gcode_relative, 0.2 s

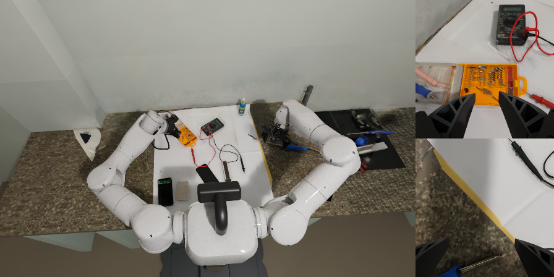R 440 -333 122, -9 7 -99, 65 76 0, 77. L 572 170 109, 41 -38 -83, -77 -64 -9, 39. Camera -163 39 1138, 55 -3 -84, -6 -100 -1

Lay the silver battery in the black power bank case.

T1 G91 G1 X0.0 Y0.0 Z0.0 A0.0 B0.0 C0.0 S77.6
T2 G91 G1 X-30.0 Y-5.6 Z4.2 A1.4 B1.9 C-13.3 S46.1
